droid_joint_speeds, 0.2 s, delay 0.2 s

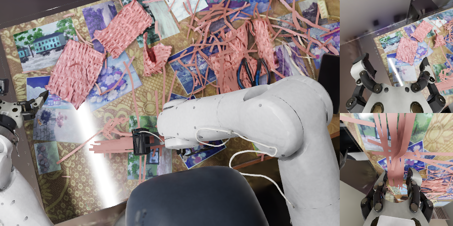R joints -142 100 121 -105 27 -4 29, 295 -31 86, -2 1 -100, 100 -5 -2, 54. L joints 82 -85 -117 -117 61 -34 -69, 465 344 215, 81 -22 -54, -26 -97 1, 121. Camera 188 11 1251, 15 -2 -99, -15 -99 0

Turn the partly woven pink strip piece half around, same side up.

[-0.18, -0.12, 0.06, 0.36, -1.33, -0.77, -0.20, 0.89, 0.00, 0.00, 0.00, 0.00, 0.00, 0.00, 0.00, 0.00]
